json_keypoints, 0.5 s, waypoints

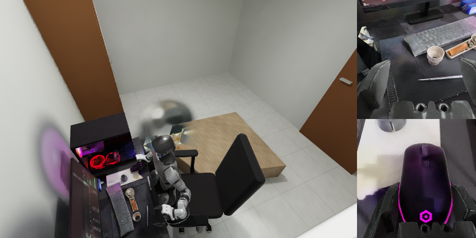R 186 -207 21, 81 2 -59, 1 -100 -1, 57. L 173 282 182, 90 -35 -28, -35 -94 5, 84. Camera 188 689 1372, -29 -67 -69, -92 40 0
{"right": {"points": [89.2, -209.2, 92.1, 185.3, -168.6, 21.5, 186.2, -245.8, 20.6]}, "left": {"points": [65.0, 323.3, 215.9, 154.5, 233.1, 184.9, 190.6, 330.5, 180.0]}}

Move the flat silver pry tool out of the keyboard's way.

{"right": {"points": [85.1, -208.7, 87.1, 180.3, -161.5, 14.7, 181.0, -253.7, 14.1]}, "left": {"points": [65.0, 323.3, 216.0, 154.5, 233.1, 184.9, 190.6, 330.5, 180.0]}}
